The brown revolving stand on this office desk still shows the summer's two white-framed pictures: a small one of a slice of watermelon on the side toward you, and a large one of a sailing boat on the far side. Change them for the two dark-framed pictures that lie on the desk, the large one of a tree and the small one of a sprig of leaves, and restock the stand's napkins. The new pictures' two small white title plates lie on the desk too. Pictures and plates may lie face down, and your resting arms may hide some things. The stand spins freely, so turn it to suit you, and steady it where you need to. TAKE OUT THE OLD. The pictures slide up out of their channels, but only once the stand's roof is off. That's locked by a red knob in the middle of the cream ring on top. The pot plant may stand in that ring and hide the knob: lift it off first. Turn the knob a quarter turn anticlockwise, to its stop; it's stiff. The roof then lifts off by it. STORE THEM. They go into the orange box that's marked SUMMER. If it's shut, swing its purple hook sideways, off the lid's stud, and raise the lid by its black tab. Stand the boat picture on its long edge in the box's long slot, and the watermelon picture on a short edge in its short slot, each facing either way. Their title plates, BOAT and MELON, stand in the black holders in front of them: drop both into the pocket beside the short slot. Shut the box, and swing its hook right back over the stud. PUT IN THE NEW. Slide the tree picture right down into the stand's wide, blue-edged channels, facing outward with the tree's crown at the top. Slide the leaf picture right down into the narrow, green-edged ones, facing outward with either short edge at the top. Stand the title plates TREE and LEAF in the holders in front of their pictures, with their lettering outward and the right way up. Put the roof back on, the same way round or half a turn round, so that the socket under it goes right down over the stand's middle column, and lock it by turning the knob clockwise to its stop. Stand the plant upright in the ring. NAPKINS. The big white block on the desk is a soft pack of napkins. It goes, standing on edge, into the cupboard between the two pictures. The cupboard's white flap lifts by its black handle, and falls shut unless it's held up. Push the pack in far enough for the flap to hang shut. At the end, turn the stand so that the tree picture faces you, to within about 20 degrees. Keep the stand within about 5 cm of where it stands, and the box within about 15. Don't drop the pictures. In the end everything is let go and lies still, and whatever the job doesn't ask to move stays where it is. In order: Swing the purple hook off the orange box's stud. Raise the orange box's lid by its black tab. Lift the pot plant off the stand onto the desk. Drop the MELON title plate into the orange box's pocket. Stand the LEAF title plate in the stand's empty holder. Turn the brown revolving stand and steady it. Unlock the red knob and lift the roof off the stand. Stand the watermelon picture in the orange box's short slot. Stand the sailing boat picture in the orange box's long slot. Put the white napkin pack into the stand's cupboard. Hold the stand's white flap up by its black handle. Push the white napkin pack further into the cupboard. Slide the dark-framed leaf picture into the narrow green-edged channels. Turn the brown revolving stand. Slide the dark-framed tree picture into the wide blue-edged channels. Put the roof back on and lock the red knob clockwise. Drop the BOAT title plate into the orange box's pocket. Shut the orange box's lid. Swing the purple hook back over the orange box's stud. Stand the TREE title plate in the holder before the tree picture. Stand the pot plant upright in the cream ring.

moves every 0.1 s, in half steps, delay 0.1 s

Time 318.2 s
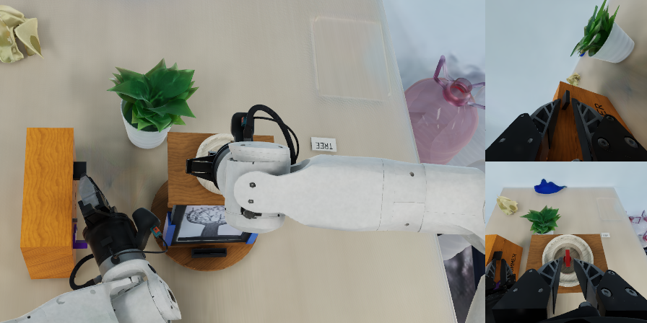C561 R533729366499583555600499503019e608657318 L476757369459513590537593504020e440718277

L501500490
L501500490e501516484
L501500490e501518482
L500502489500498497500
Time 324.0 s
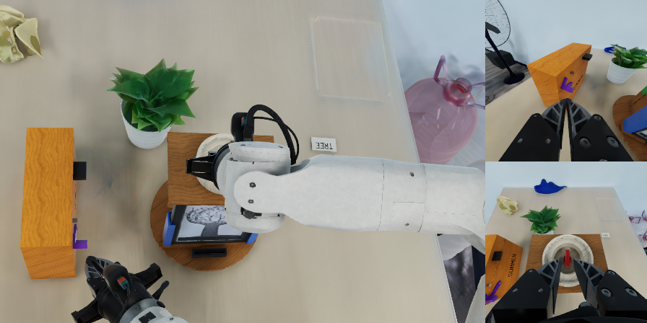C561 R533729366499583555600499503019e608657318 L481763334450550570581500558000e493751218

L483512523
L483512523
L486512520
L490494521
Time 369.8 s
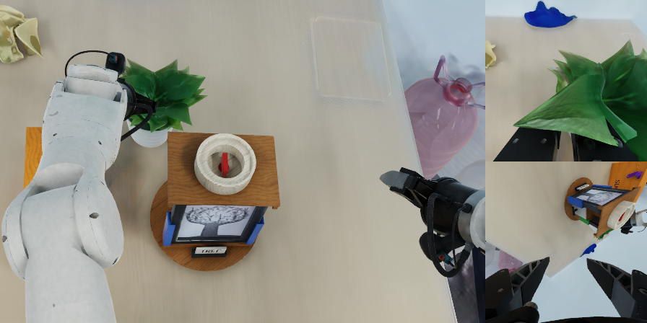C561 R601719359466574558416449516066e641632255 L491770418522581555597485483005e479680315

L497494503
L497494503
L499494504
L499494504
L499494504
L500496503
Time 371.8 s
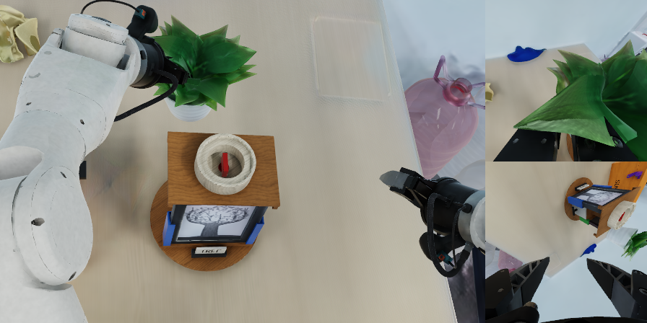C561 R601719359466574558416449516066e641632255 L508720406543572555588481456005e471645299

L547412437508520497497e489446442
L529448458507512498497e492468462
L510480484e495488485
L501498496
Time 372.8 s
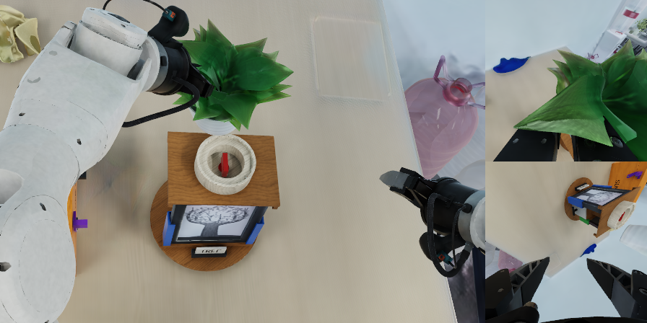C561 R601719359466574558416449516066e641632255 L519706390551573546578483440005e470634288

L534502444489520514497e524482490
L505500489497504506497
hold
hold
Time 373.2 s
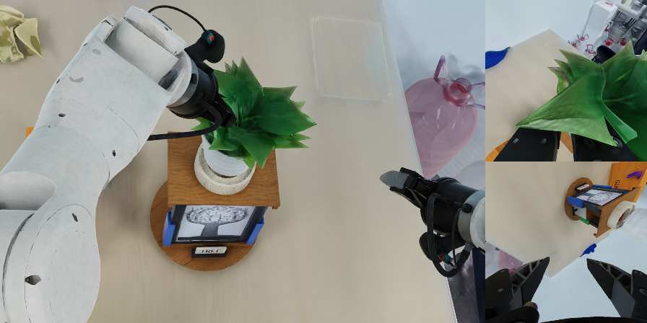C561 R601719359466574558416449516066e641632255 L525707379549581533571485431005e475630286

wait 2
L499506499
L499508499500500497497
L501512499
L500512500
L501510499
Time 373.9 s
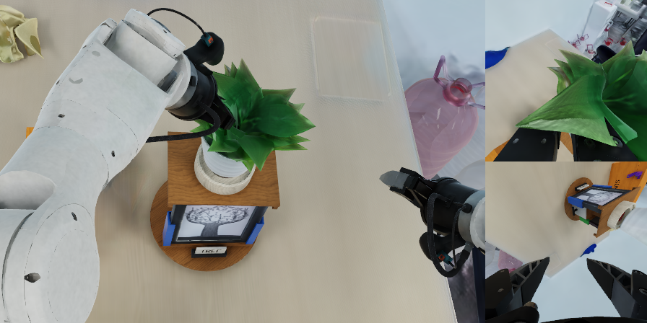C561 R601719359466574558416449516066e641632255 L525708379550580533571485431005e474630286

L500510500500500497497
L500510500
L499512499
L499510499
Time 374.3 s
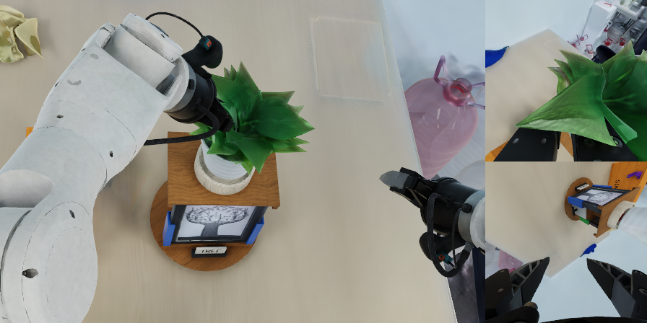C561 R601719359466574558416449516066e641632255 L526709379550580533570484431005e474631287

L499508499
L500508500
L500510500
L500510500
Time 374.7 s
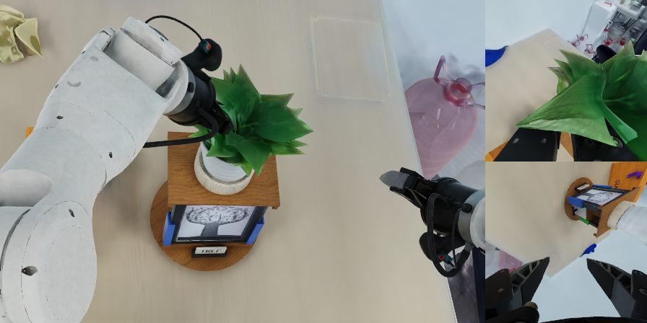C561 R601719359466574558416449516066e641632255 L526711379550580533570484431005e474631287

L500506500
hold
hold
L500504500
hold
L500500500
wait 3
L500500500500500500521
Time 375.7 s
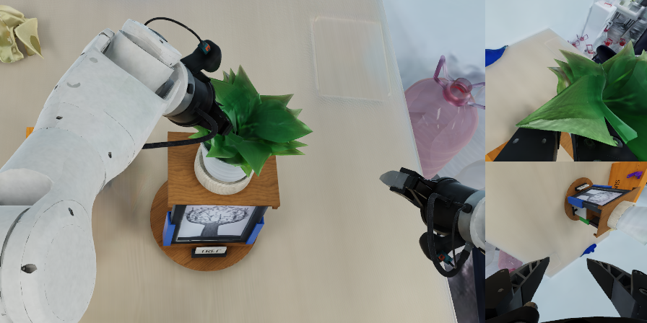C561 R601719359466574558416449516066e641632255 L526712379551580533570484431004e474632287

L500500500500500500521
L500500500500500500515
hold
hold
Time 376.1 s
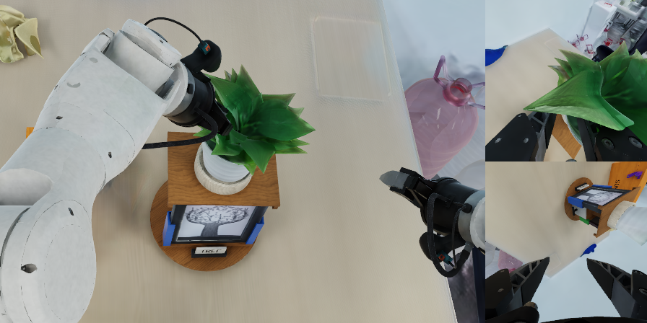C561 R601719359466574558416449516066e641632255 L526712379551580533570484431024e473631287

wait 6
L484474490
L467450479
L459436477
L460436475
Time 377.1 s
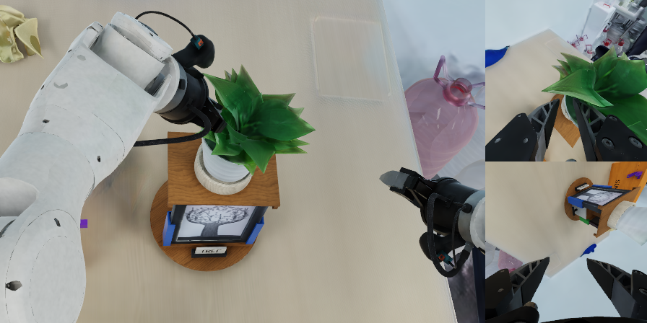C561 R601719359466574558416449516066e641632255 L522706376551580532570483431024e471629283

L463430478
L464424479
L469414484
L471408486
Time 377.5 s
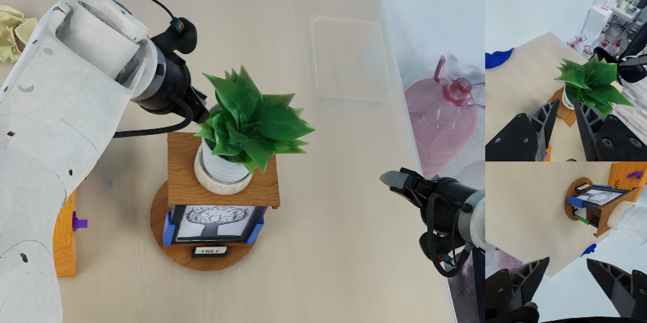C561 R601719359466574558416449516066e641632255 L515692371551580532570483431024e468626275

L483442495
L492480500
hold
hold
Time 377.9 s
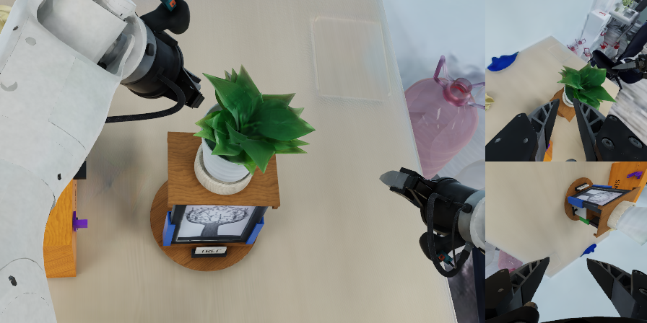C561 R601719359466574558416449516066e641632255 L512682370551580533570484431024e468624271

hold
hold
hold
hold
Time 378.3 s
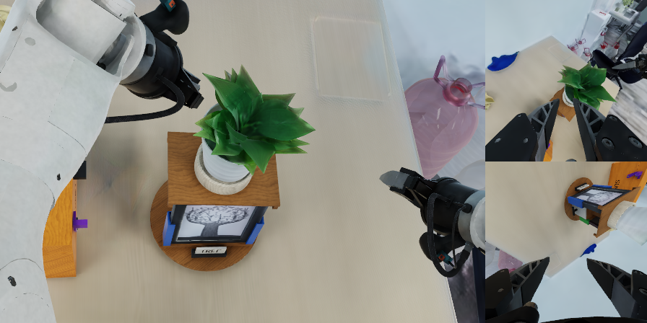C561 R601719359466574558416449516066e641632255 L512682370551580533570484431024e468624271

hold
hold
hold
hold
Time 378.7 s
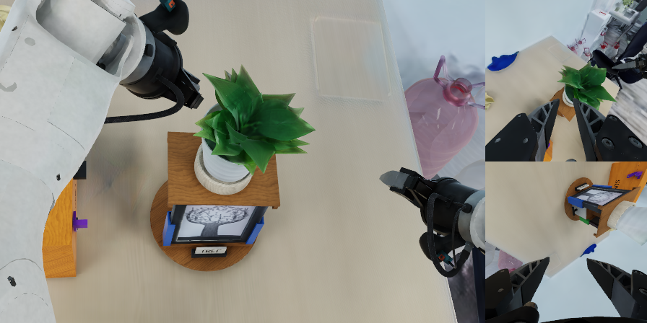C561 R601719359466574558416449516066e641632255 L512682370551580533570484431024e468624271

hold
hold
hold
hold
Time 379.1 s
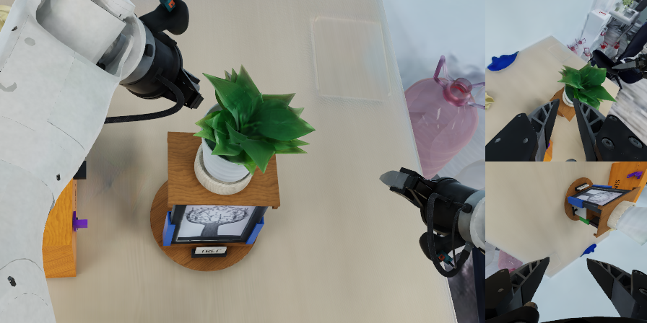C561 R601719359466574558416449516066e641632255 L512682370551580533570484431024e468624271

done
